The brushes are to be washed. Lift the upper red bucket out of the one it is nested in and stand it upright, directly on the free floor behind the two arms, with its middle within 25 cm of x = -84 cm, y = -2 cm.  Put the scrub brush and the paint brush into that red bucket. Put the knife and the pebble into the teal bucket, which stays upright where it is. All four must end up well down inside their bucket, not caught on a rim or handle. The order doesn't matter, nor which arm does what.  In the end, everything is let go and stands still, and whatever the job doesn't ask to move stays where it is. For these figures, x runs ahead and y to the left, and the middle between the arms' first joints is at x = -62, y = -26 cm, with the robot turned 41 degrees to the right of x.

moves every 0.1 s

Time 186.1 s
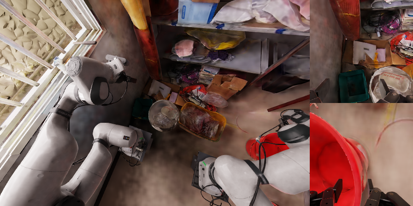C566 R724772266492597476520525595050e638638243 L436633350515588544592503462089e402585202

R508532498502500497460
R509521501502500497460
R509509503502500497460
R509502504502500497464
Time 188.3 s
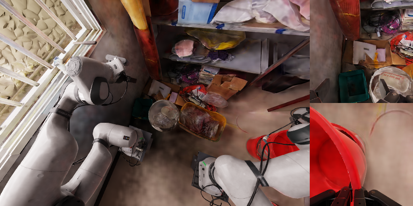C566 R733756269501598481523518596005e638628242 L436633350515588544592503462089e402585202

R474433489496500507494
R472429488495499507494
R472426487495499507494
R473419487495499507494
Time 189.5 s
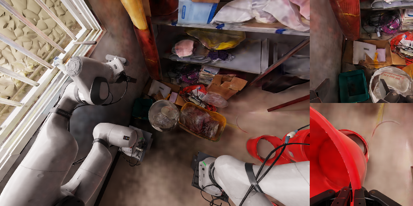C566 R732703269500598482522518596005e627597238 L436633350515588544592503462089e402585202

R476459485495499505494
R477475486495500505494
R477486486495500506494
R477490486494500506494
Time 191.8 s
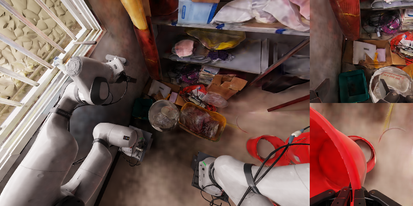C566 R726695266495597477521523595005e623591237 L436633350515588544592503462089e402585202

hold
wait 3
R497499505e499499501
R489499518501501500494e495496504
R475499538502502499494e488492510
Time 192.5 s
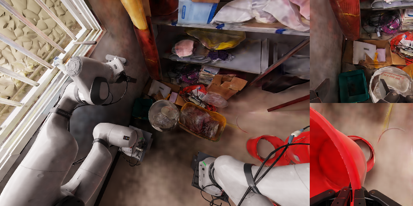C566 R726695268495597478520523595005e623591238 L436633350515588544592503462089e402585202

R457499561503504499494e480487516
R436498582504506499494e470481521
R411497596505508500494e459474523
R426495569504507501494e465475514
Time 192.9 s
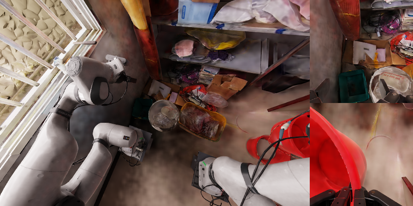C566 R711696293496598481522520596005e617589245 L436633350515588544592503462089e402585202

R411493569504508501494e459471512
R393493570505510501494e453467508
R413494550504509502494e462471503
R388494557504510502494e453468503
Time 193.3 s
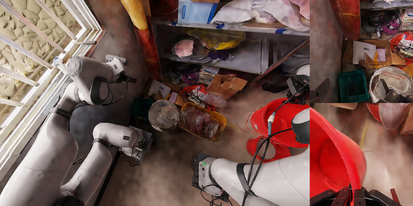C566 R687695316496599484526517595005e607584251 L436633350515588544592503462089e402585202

R366494558503511503494e446466500
R392495540503510503494e456471497
R370494539502510503494e449469493
R353494531502512503494e445467487
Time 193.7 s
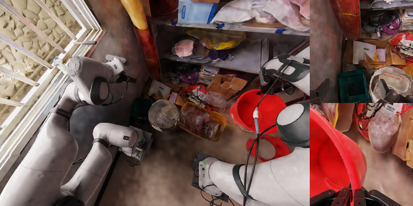C566 R653695335493599486532515594005e595579254 L436633350515588544592503462089e402585202

R385495516501510503494e457472485
R365495509500511503494e452470481
R354495497500512503494e450470474
R387496490500511503494e461474475
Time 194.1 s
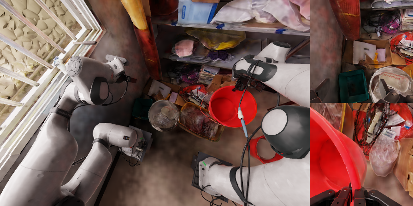C566 R613695344490599487538516591005e582573253 L436633350515588544592503462089e402585202

R374496480499511502494e458474470
R369496468498512502494e459474465
R401496468498511502494e470478469
R394497459498511502494e470478464
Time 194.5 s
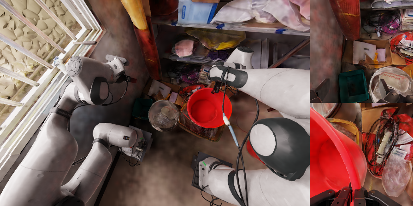C566 R578695341489598485543518589005e570568248 L436633350515588544592503462089e402585202

R395497449497512501494e472479460
R391499440497513501494e473479457
R394499433496512500494e475480455
R410499432497511500494e481482455
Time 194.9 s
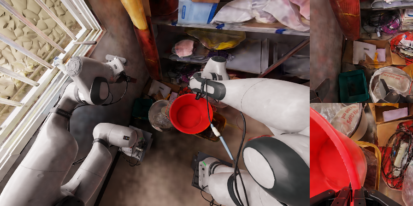C566 R549696331488598483548521585005e563565242 L436633350515588544592503462089e402585202

R431499436497510500494e487484459
R453498446498510500494e494487464
R473498459499509500494e498490471
R488497472499508501494e501492478
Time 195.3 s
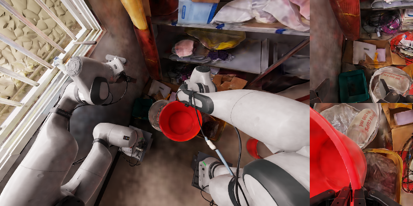C566 R530696318489598481553522582005e558562235 L436633350515588544592503462089e402585202

R496497480499506501494
R499497485499506502494
R499498486500505502494
R499498486500505502494
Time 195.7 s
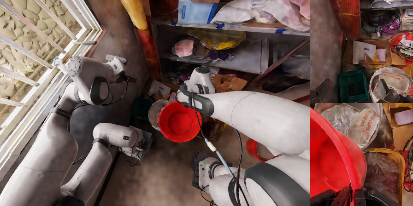C566 R529696317489598481553522582005e558561233 L436633350515588544592503462089e402585202

R499498486499505502494
R499497488499504501494
R499497492500503501494
R499498495
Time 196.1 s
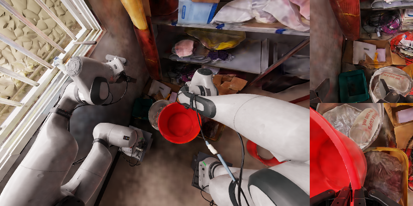C566 R529696313487597481556523579005e559561231 L436633350515588544592503462089e402585202

R499499498
hold
R499501502
R499502503
R499502502
R500502502
R500502502
R500502502
R500502502
R500502502
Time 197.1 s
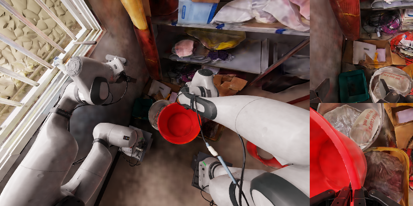C566 R529695313487597482557523579005e559560230 L436633350515588544592503462089e402585202

R499502502
R499501502
R499500502
R499499502
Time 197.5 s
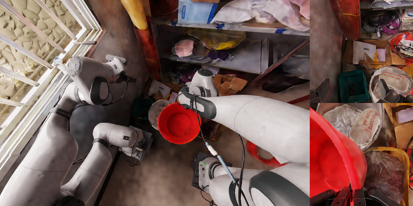C566 R529696313487597481557523579005e559560230 L436633350515588544592503462089e402585202

R499499502
hold
hold
hold
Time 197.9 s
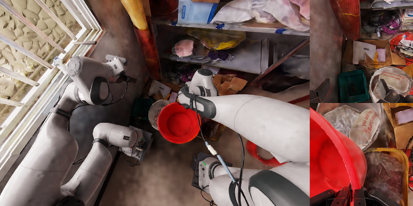C566 R529696314487597482557523579005e559561231 L436633350515588544592503462089e402585202

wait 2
R495500485500498500494
R489501471500496499494
R486502464500496499494
R484501455500495500494
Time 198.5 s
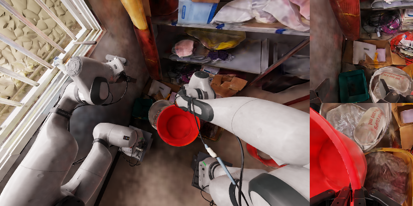C566 R526697308488597479554524581005e558560229 L436633350515588544592503462089e402585202

R484499451502496500494
R485498449502496500494
R490497458503497500494
R490498457503497500494
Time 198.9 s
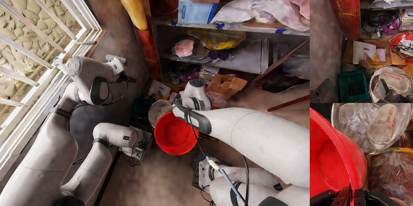C566 R520698296489597478549525583005e558559223 L436633350515588544592503462089e402585202

R490499456503497500494
R487500452503496500494
R491499460503497500494
R490499459503497500494
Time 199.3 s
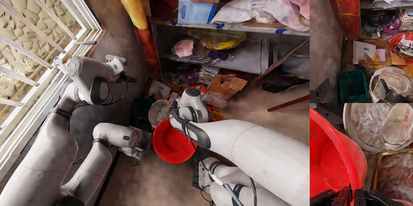C566 R515699285490597477545525586005e559558216 L436633350515588544592503462089e402585202

R490499458503497500494
R489500454503497500494
R492500461504497499494
R492501460504497499494
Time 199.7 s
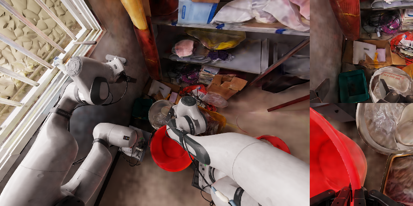C566 R510699273491597476541525588005e560557209 L436633350515588544592503462089e402585202

R492501459504497500494
R489502455503497500494
R493501464503498500494
R493503464504497499494
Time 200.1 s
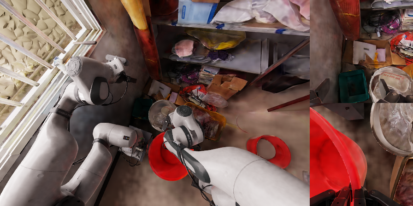C566 R505700263491597476537526589005e561557204 L436633350515588544592503462089e402585202

R493504463504497500494
R491506458503496500494
R494505465503497500494
R494507466504497500494
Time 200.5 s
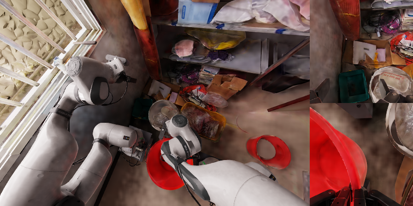C566 R500701250493597475532526591005e562557200 L436633350515588544592503462089e402585202

R493509466504497500494
R491511461504497500494
R494510469503498499494
R494512469503497499494
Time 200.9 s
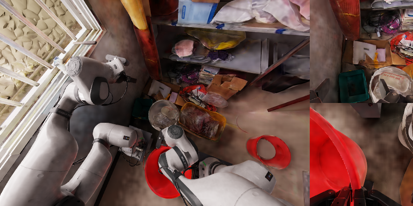C566 R495704239494597476528525593005e563557198 L436633350515588544592503462089e402585202

R493515469503497500494
R491519465503497500494
R494517471503498500494
R494521471502497499494
